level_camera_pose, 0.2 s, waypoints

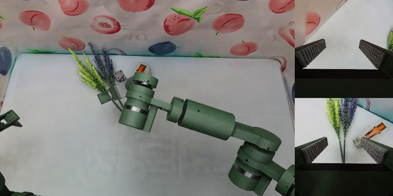R -99 839 461, -28 87 40, 87 4 50, 85. L -421 817 294, -1 96 29, 70 -20 69, 85. Camera 921, 0 89 46, 100 0 0
R475710365472587540587504550085 L395704324499596529570480569085

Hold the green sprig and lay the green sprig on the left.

R475712366473588540586504550085
